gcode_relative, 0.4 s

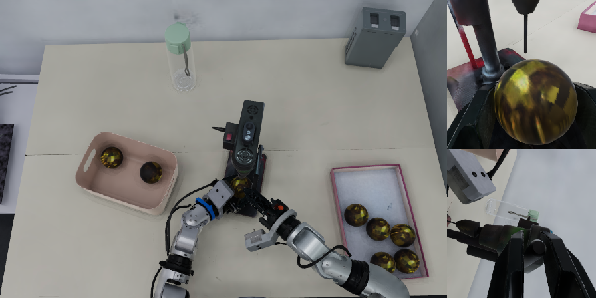R 315 4 216, 69 70 -19, 0 27 96, 15. L 386 8 46, 63 -74 -24, -76 -65 1, 57. Camera 55 58 1079, 39 0 -92, 3 -100 1

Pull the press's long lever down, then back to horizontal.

T1 G91 G1 X-16.0 Y-19.0 Z3.4 A0.2 B0.3 C-0.1 S56.5
T2 G91 G1 X-11.2 Y12.9 Z11.4 A0.2 B0.3 C0.1 S50.1
